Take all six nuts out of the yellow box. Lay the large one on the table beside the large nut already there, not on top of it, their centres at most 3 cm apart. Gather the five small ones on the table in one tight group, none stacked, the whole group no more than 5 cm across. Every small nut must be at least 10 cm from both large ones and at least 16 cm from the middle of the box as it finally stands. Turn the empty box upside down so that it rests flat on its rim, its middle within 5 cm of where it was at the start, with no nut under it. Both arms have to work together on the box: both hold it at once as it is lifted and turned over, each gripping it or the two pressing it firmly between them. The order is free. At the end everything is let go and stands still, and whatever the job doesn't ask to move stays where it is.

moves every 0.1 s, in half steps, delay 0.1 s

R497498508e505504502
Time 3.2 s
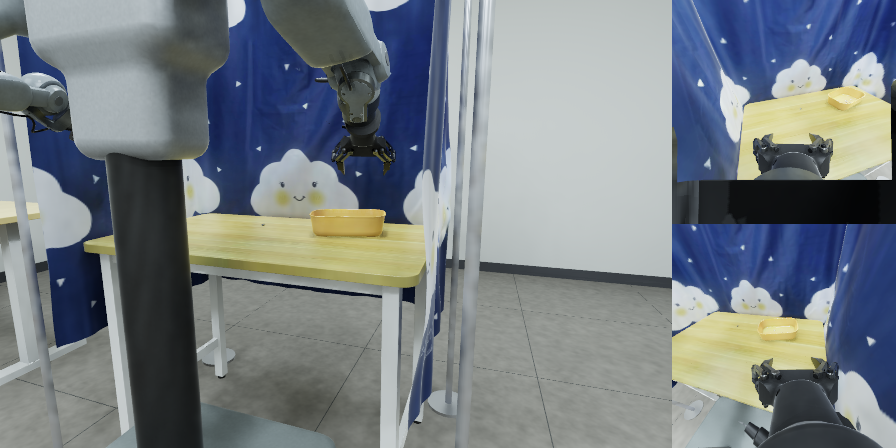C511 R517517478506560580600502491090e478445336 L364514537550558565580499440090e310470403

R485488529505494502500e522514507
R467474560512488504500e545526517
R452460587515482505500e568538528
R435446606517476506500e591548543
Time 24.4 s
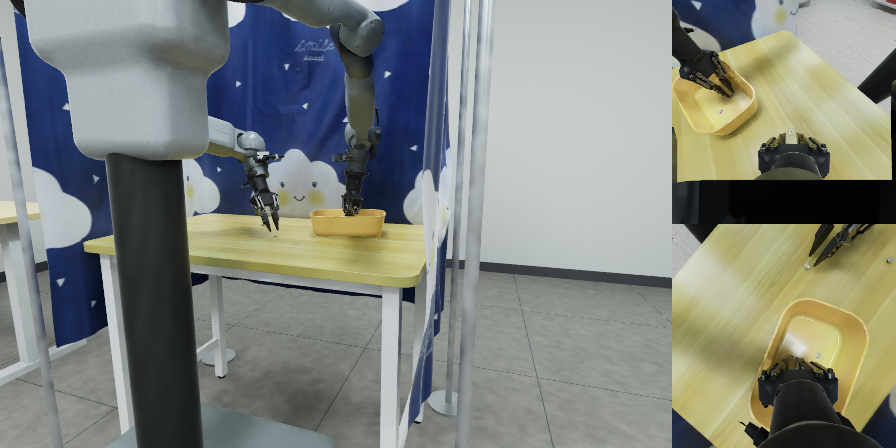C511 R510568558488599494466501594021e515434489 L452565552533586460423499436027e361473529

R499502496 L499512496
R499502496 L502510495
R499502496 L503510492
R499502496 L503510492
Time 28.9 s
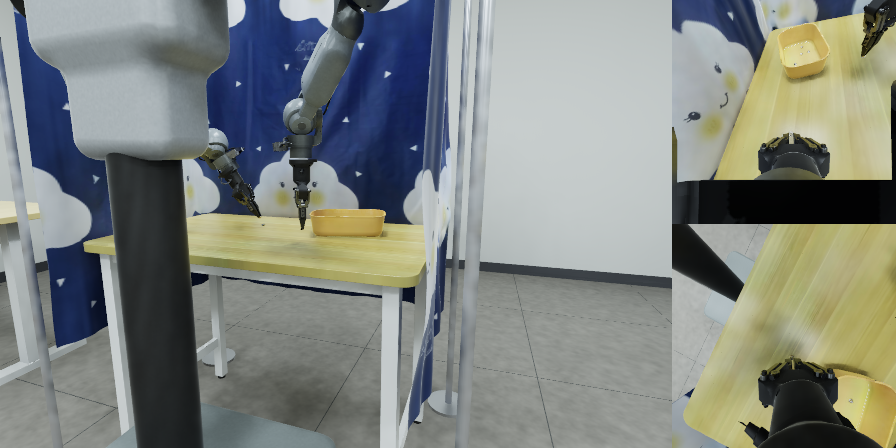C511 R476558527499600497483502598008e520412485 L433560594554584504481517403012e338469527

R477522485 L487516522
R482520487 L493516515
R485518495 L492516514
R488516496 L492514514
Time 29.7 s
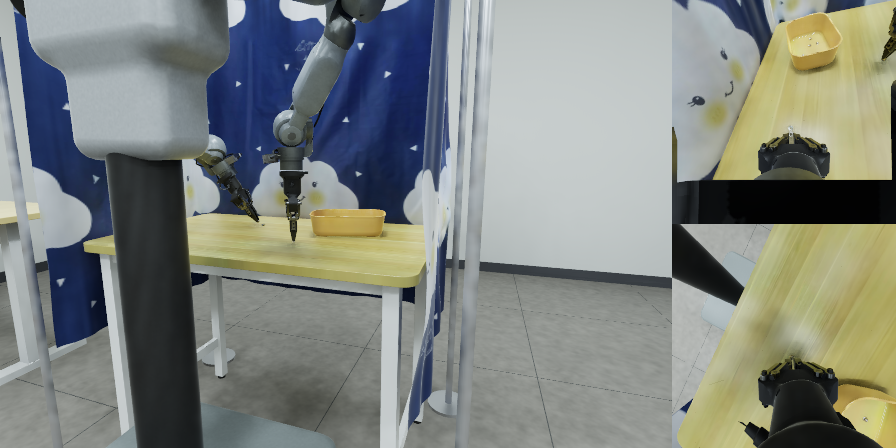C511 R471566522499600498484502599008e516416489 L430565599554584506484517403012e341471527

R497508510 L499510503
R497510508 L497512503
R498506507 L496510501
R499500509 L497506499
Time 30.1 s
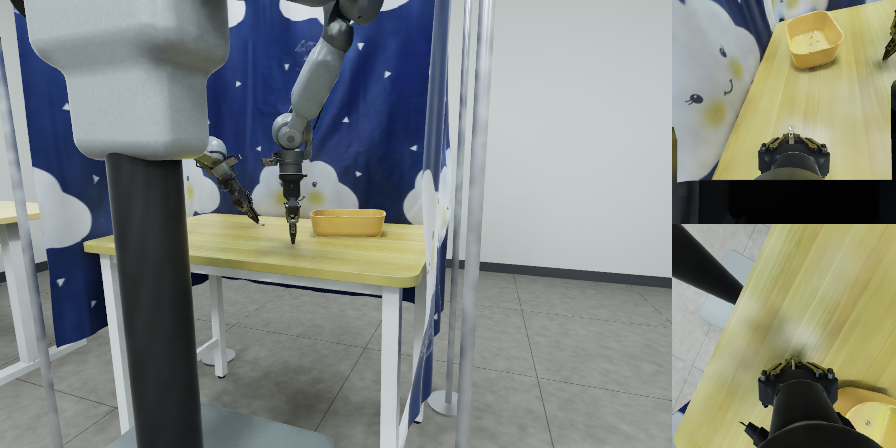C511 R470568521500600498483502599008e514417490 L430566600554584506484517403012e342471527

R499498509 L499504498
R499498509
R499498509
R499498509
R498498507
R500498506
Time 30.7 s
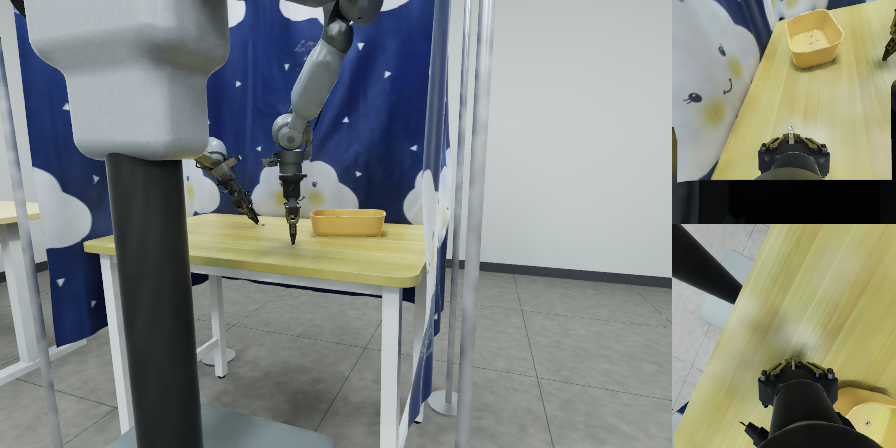C511 R470568522500600498483502599008e514417490 L430567600554584506484517403012e343472527

R500498504
hold
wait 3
R500498500500500500514 L500498500499500498515
R500498500500500500514 L500498500499500498515
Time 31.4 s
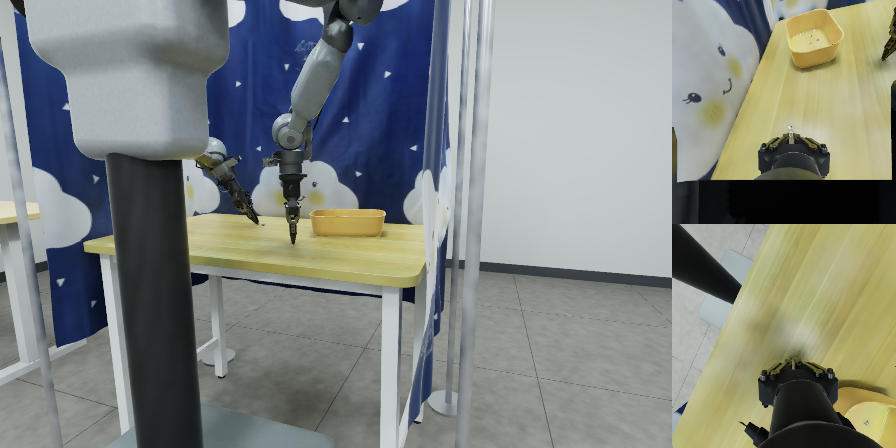C511 R470568522500600498483502599008e514417490 L430567600554584506484517403013e342472527

R506474504500500500512 L498488501500498500512
R514450508 L500476500
R524446519500486500500 L504472500
R530454523502472499500 L505470502
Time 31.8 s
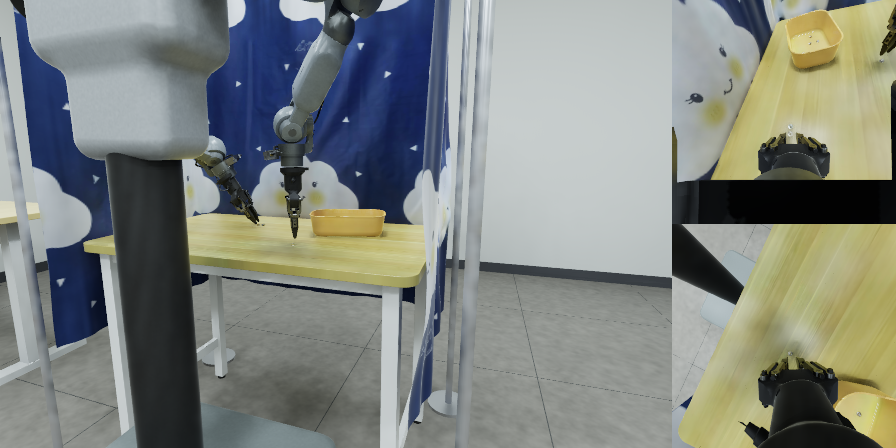C511 R471562524499600498481502598020e515412488 L430565599553584506484517403026e341471527

R541462523503466497500 L504472500
R540468521501464497500 L503474501
R542472520500466496500 L506474500
R546474525502466495500 L506474500
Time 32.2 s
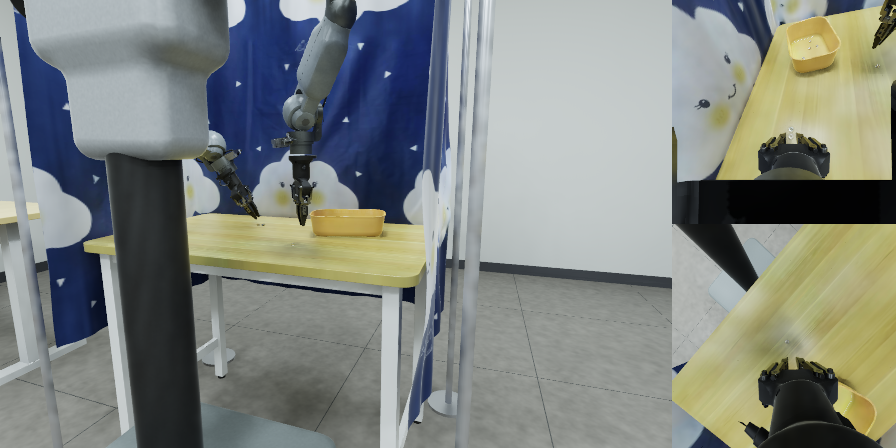C511 R477555528500600499456500590020e514404486 L430561599553584506484517403026e339470527

R545478528503464497500 L506474500
R547480527501466497500 L504476500
R547484529501466497500 L506474500
R548486531503466497500 L506474498
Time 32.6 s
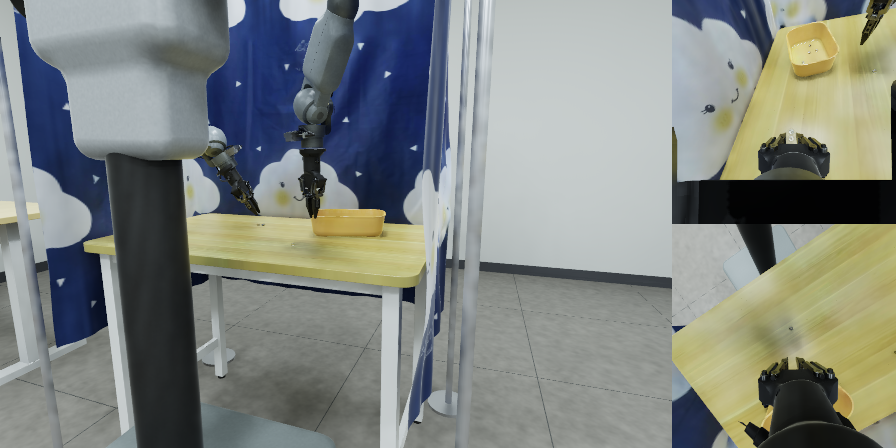C511 R485550533501600501433500575020e514399485 L431557598553584506484517403026e338469528

R547488529503466497500 L507474497
R547490529503466497500 L507476497
R548494531503466497500e512506493 L509476496
R549496528501466497500e513510495 L509476496
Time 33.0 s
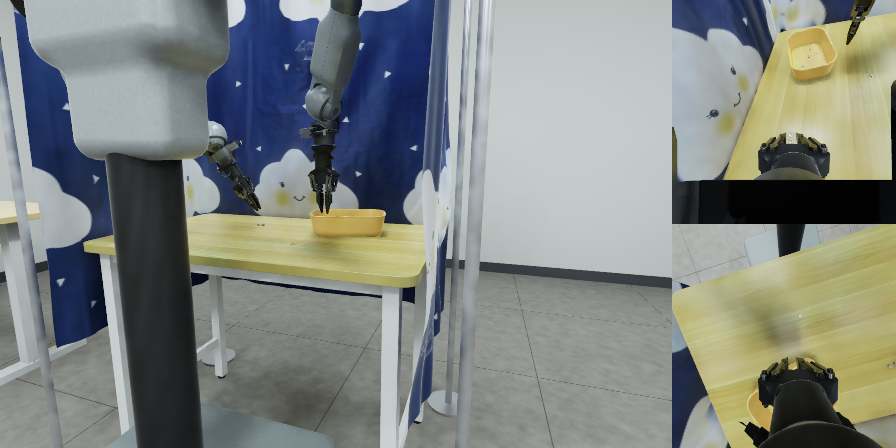C511 R493548540502600503416500554020e514397485 L432553597553584506484517403026e337468528

R545502528501466497500 L509476496
R547506529501466497500 L509476495
R546512525501468497500 L511478494
R549516527501468497500 L512478493
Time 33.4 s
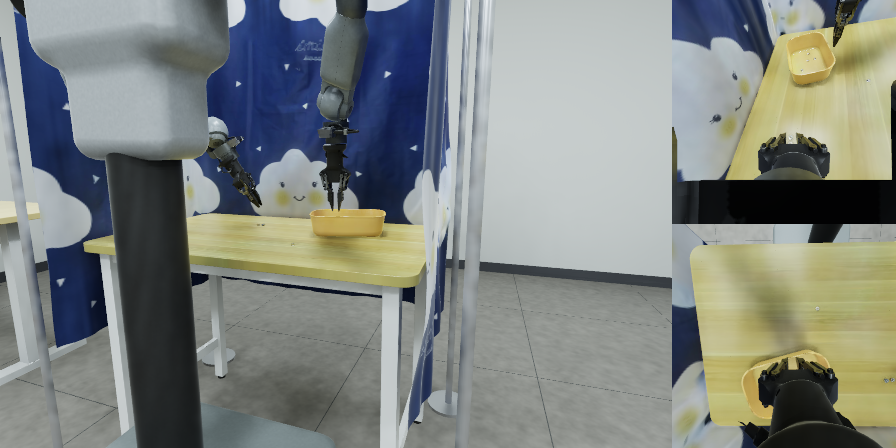C511 R502548546502600505404501529020e515400485 L434550596553584506484517403026e336467528

R550530526499482498500 L515474490
R554542531 L515472490
R539534517 L512478493
R526538512 L511482494
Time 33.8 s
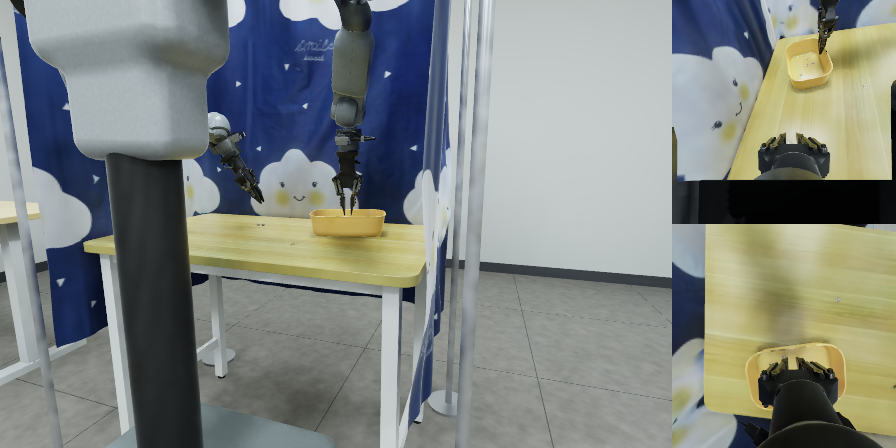C511 R511553552503600506402502518020e515407487 L436546594553584506484517403026e335466528

R519542512e484534519 L511484494
R517538506e484528519 L511484494
R513532501 L509486495
R510528503 L509488495
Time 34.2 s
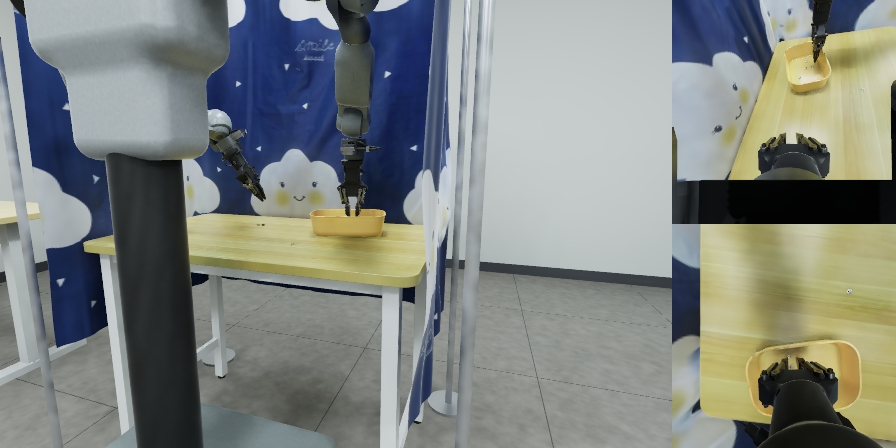C511 R514560554503600506402501518020e513413490 L438544592553584506484517403026e335466528

R506526500 L507490497
R506522500 L506490500
R504518500 L504490500
R504516500 L504490500
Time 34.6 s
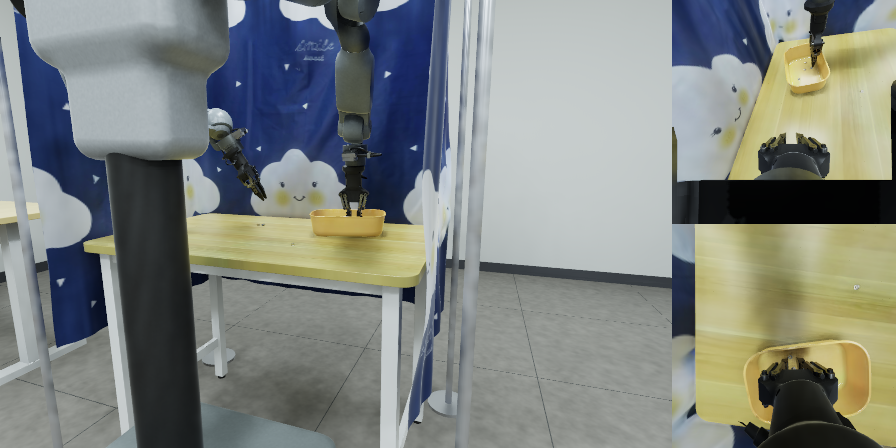C511 R515564555503600505402502518020e513417491 L439544591553584506484517403026e335466528

R502514499 L506492500
R502514499 L506492500
R502514499 L506490500
R503512501 L506490500
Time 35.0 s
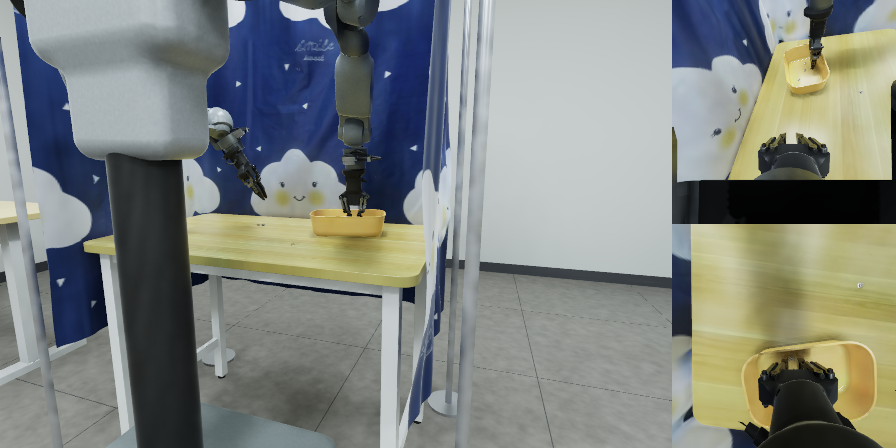C511 R515567555503600505402502518020e512419491 L439543591553584506484517403026e335466528

R502506499 L504492500
L503494501
L503494501
L503494501
L501496502
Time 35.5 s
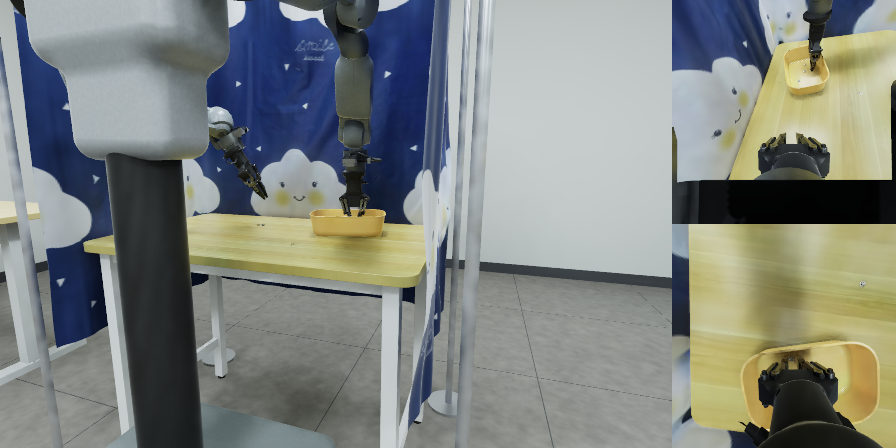C511 R515568555503600505402502518020e512420491 L440542591554584506484517403026e335466528

hold
hold
hold
R502502499500500500479
R502502499500500500479
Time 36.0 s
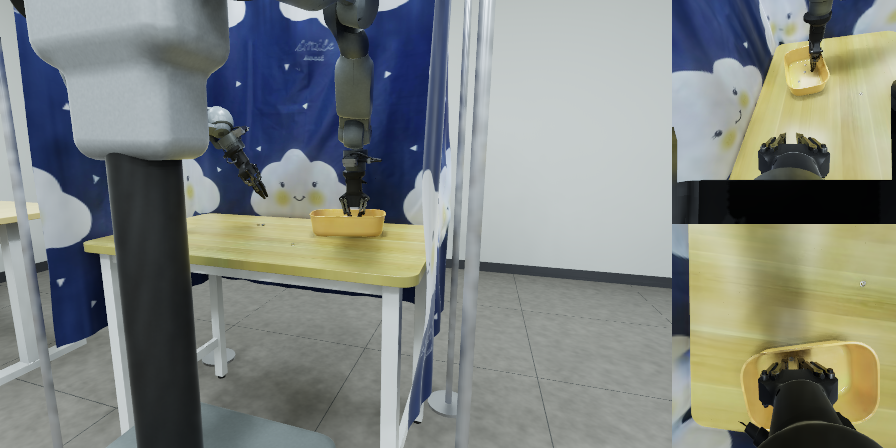C511 R515568555503600506402502518012e512420491 L440542591554584506484517403026e335466528

R500500500500500500488
R500500500500500500493
R500500500500500500493
R500500500500500500493
R497472499
R496444495
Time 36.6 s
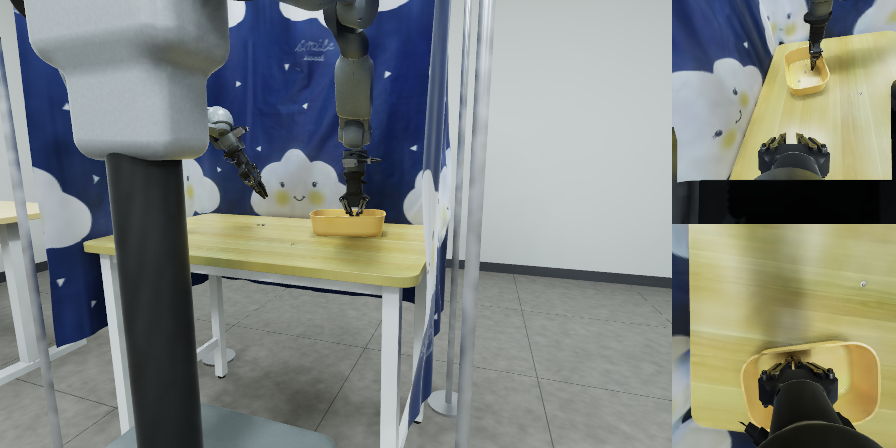C511 R515567554503600505402502518007e512417491 L440542591554584506484517403026e335466528

R489428493501516502493
R482430487501530502493
R470440482499534503493
R461448481499536503493
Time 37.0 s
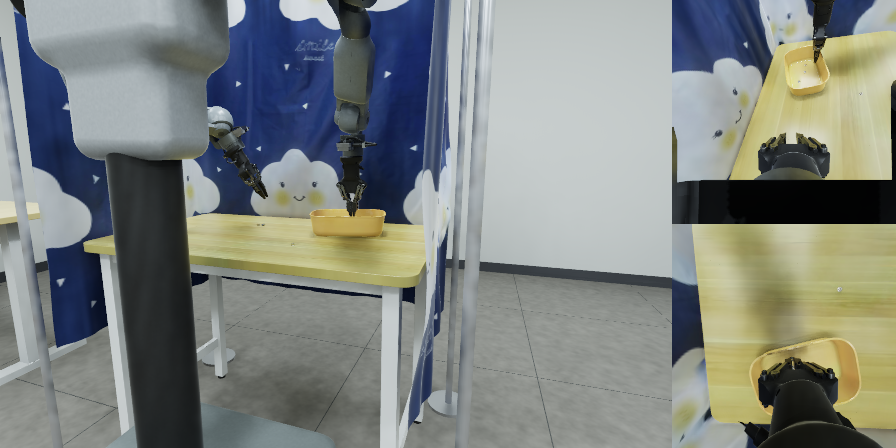C511 R513555552503600504405502532007e514408488 L440542591554584506484517403026e335466528

R455462477499536503493
R449472472499536503493
R445484467499536503493
R442490466499536503493
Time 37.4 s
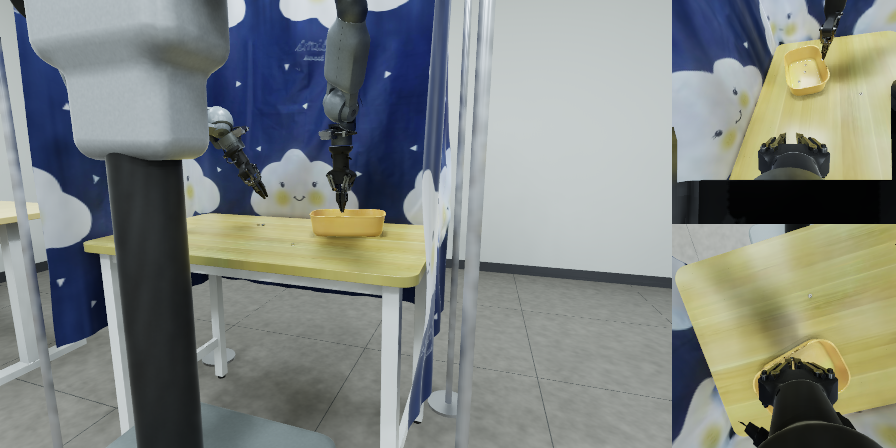C511 R504549547503600503418501558007e514401486 L440542591554584506484517403026e335466528

R444498466497536503493
R444504466497536503493
R443510468497536503493
R442514466497536503493
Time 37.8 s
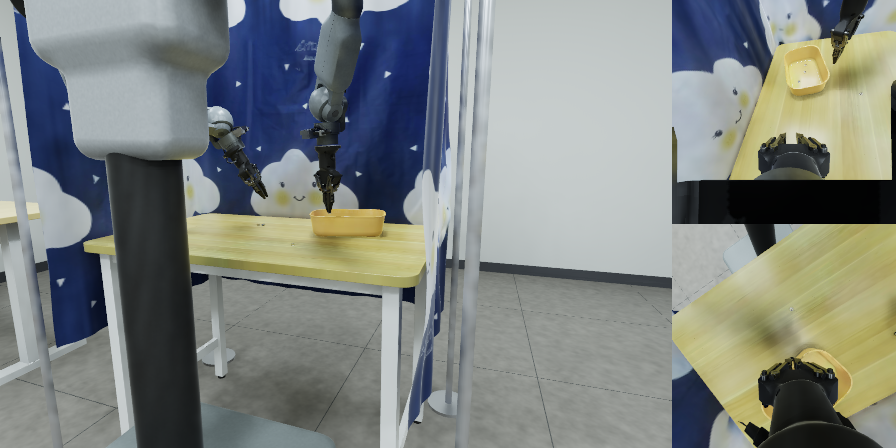C511 R494549541502600501438500579007e514399485 L440542591554584506484517403026e335466528

R442522466497536503493
R442526464497536503493e510530503
R444530466497536503493e512538504
R444532466498536505493
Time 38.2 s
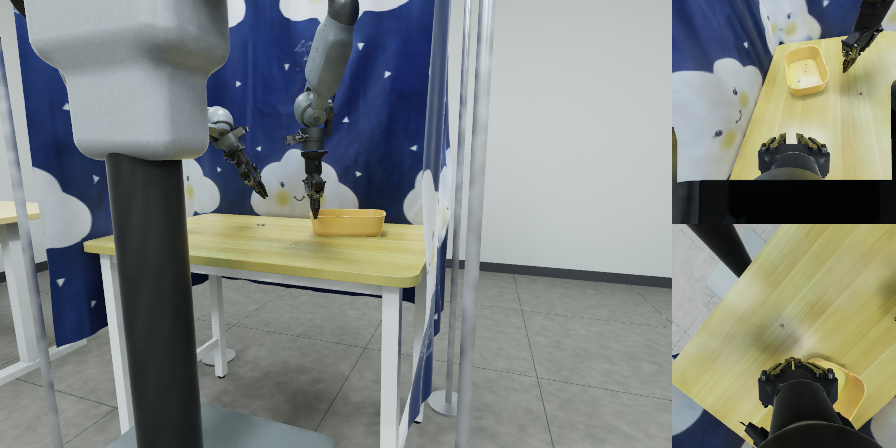C511 R484553535502600500463501593007e514403486 L440542591554584506484517403026e335466528

R451536472497530503493
R456534474497520503493
R468524482499512503493
R474522487
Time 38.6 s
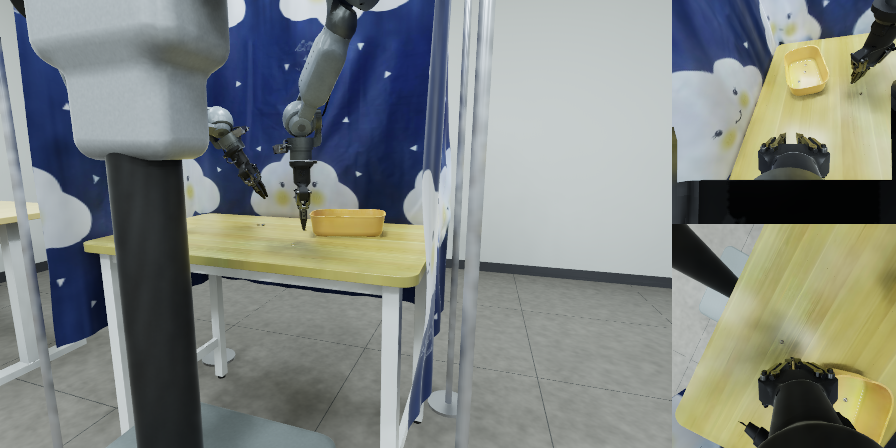C511 R477560529500600498482502598007e515410488 L440542591554584506484517403026e335466528

R477522491
R481520490
R485516495
R489512498
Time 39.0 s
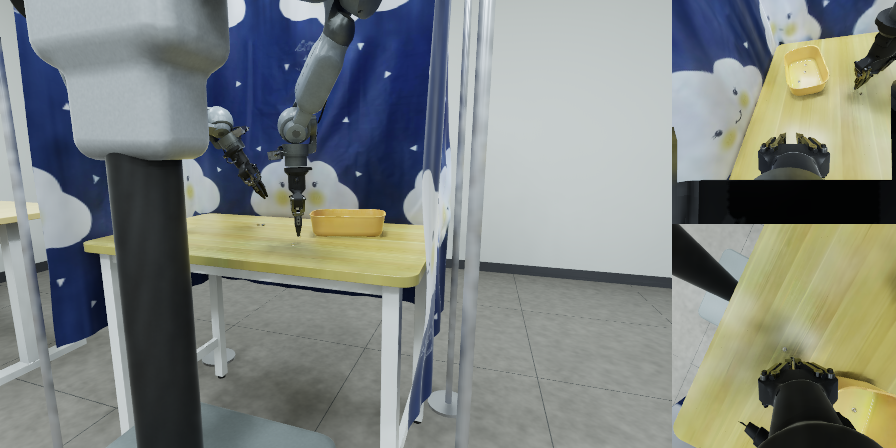C511 R473564527500600498483502599007e514414489 L440542591554584506484517403026e335466528

R492512501
R494512502
R494512502
R494512500
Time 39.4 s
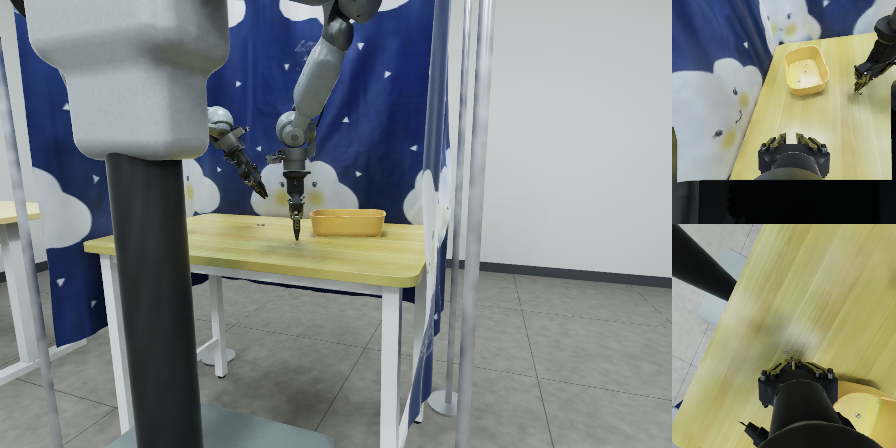C511 R472567527500600498484502599007e514416490 L440542591554584506484517403026e335466528

R494508502
R496504501
hold
hold
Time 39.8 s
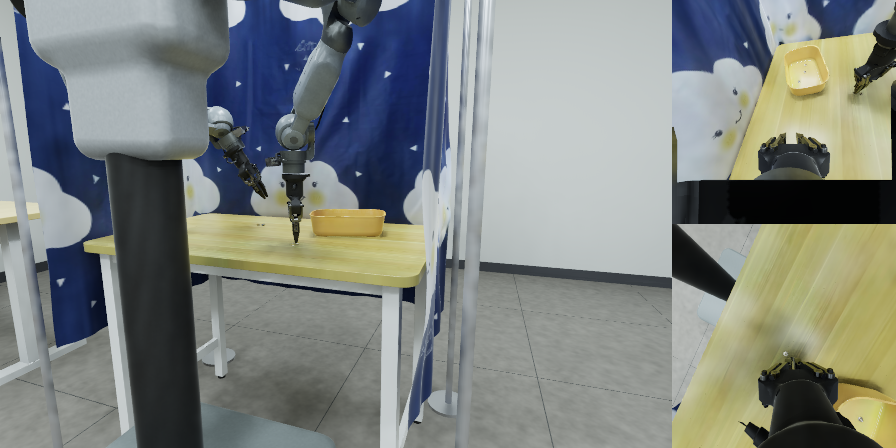C511 R472568526500600498483502599007e513417490 L440542591554584506484517403026e335466528

R499498503
R499498503
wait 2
R499498503500500500514
R499498503500500500514
R505472509500500500512
R514446514
R526436535502514506500
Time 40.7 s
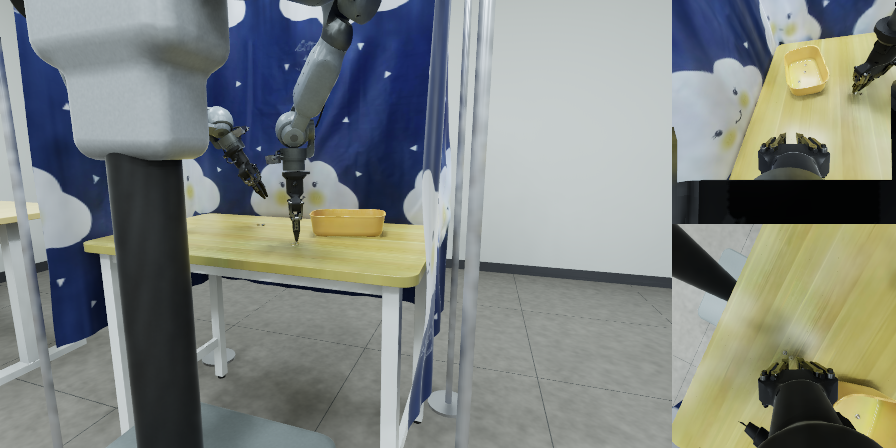C511 R473565527500600498483502599020e514415489 L440542591554584506484517403026e335466528

R537438548502530512500
R548450554504536511500
R549460556504534511500
R536474538502524510500
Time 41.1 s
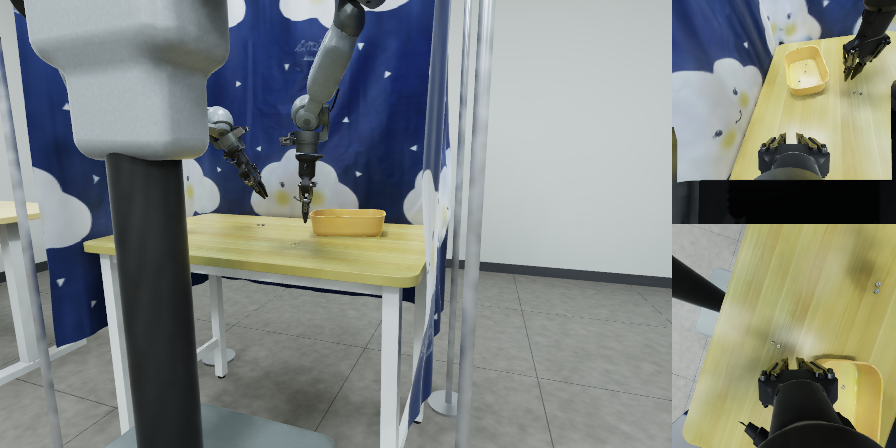C511 R479554536493600500502500600020e520410484 L440542591554584506484517403026e335466528

R538480543504524509500e512494487
R540480549502530510500e509498490
R542484544502524506500
R539490545503524507500
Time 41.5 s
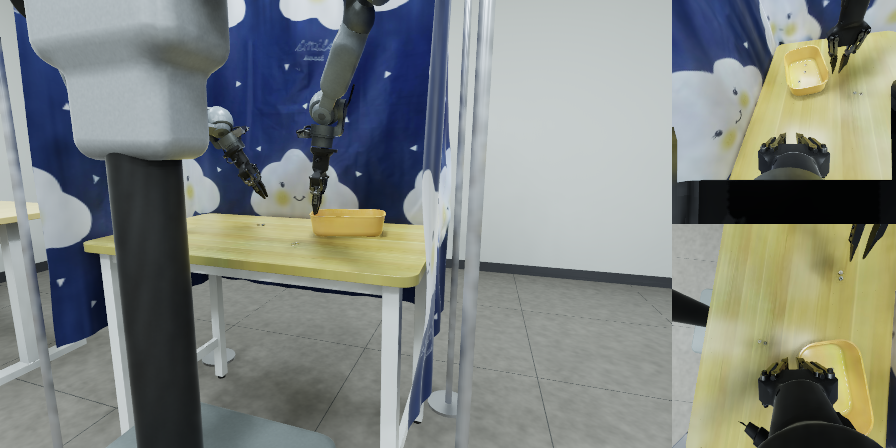C511 R486549545487599504520499598020e523410481 L440542591554584506484517403026e335466528

R539496547502528510500
R537498542501524508500
R535506542501524508500
R536512550502528512500
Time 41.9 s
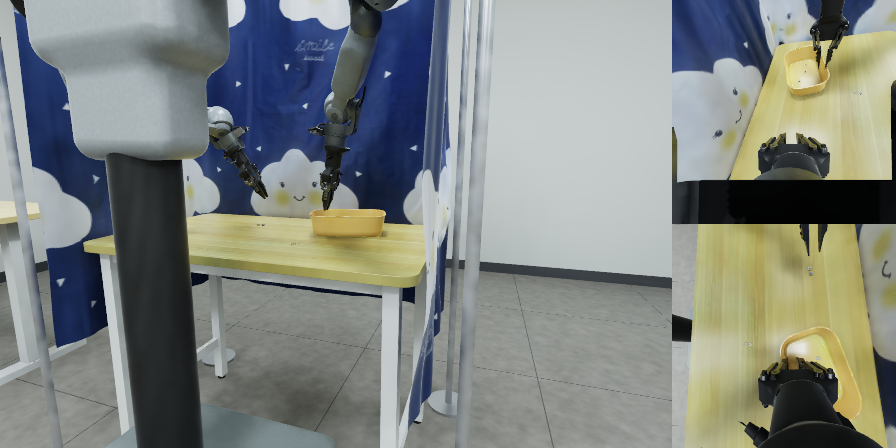C511 R493548554482598508537500593020e525413480 L440542591554584506484517403026e335466528

R535512540501524508500
R532522539500512504500
R528532547499506503500
R521532539
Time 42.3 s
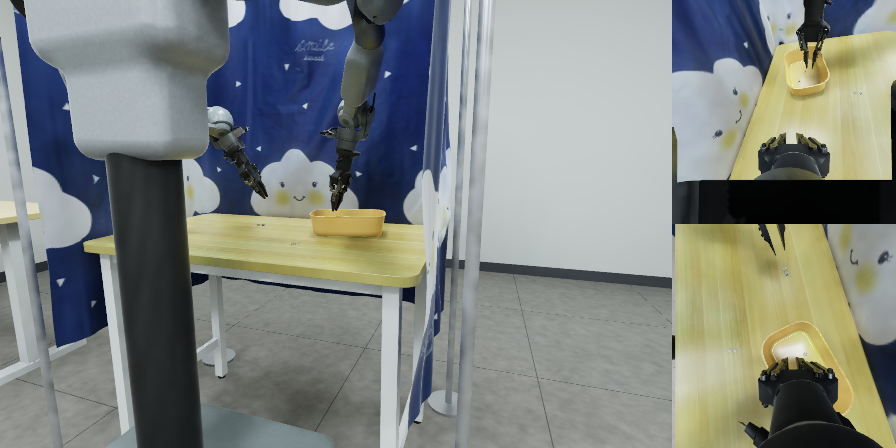C511 R500551564478597511549501587020e524420482 L440542591554584506484517403026e335466528

R511538528
R505542526
R505538519
R498534511
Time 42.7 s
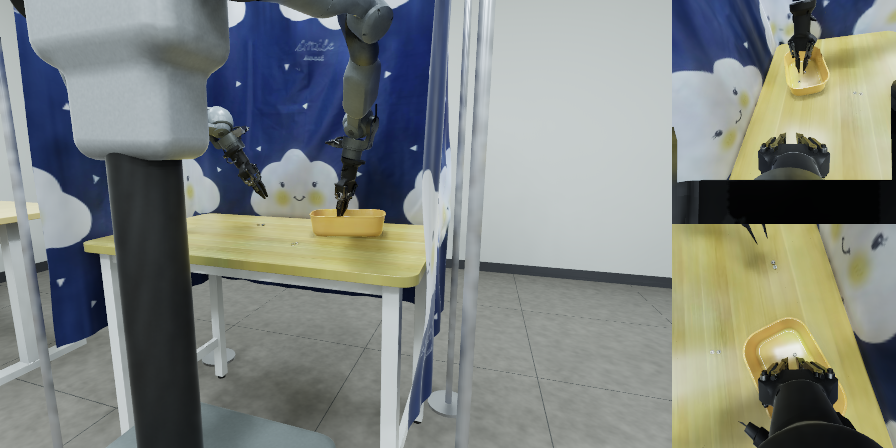C511 R504558570478597511550501587020e519428487 L440542591554584506484517403026e335466528

R497530508
R495528504
R495522504
R495516504
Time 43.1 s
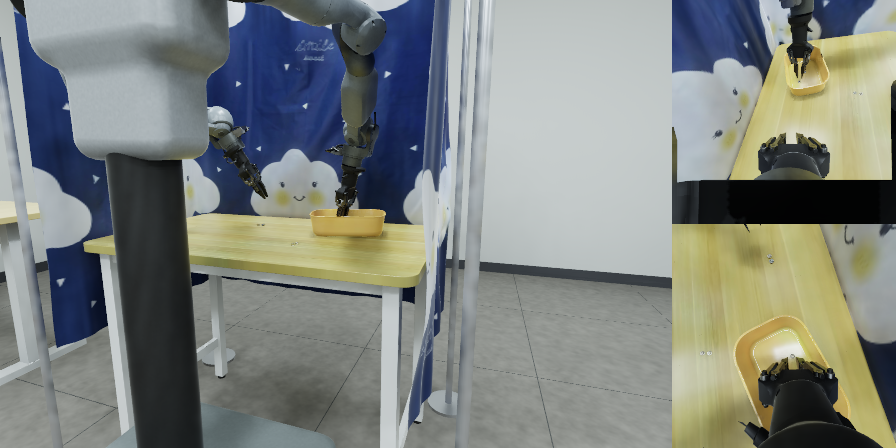C511 R504563572479597511550501587020e515433489 L440542591554584506484517403026e335466528

R494514502
R494514502
R494514500
R494514500
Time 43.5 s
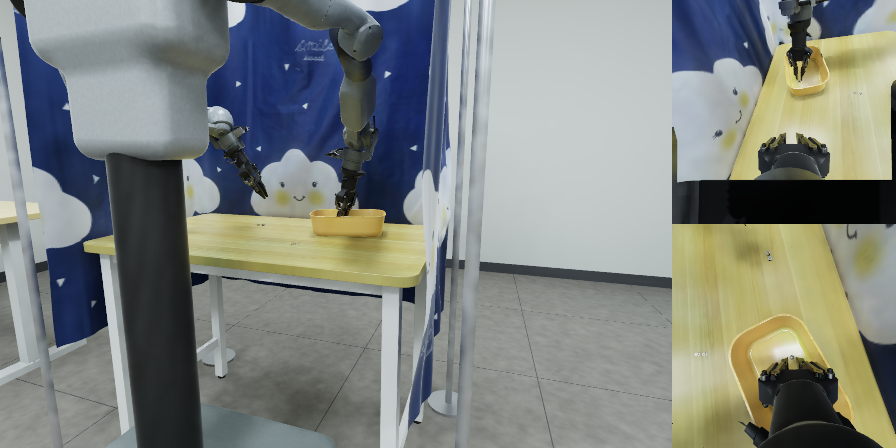C511 R504566573479597511550501587020e514436490 L440542591554584506484517403026e335466528

R496510500
R496506500
R496502500
R496502500
